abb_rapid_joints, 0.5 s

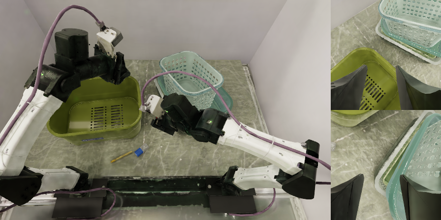R joints 60 73 66 -36 17 -20, 221 -39 232, 61 46 -65, 79 -43 43, 58. L joints -23 75 90 -40 14 7, 329 121 370, 70 -58 -42, -63 -78 1, 45. Camera -124 -3 853, 51 -4 -86, -1 -100 4
T_ROB_R: MoveAbsJ [60.1,73.3,66.3,-36.1,17.5,-19.6], vmax, fine, tool0;
T_ROB_R: g_MoveTo 58.1;
T_ROB_L: MoveAbsJ [-23.5,75.4,89.6,-40.4,13.8,6.9], vmax, fine, tool0;
T_ROB_L: g_MoveTo 45.1;

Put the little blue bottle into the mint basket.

T_ROB_R: MoveAbsJ [63.3,83.7,67.9,-36.3,3.1,-36.3], vmax, fine, tool0;
T_ROB_L: g_MoveTo 43.7;
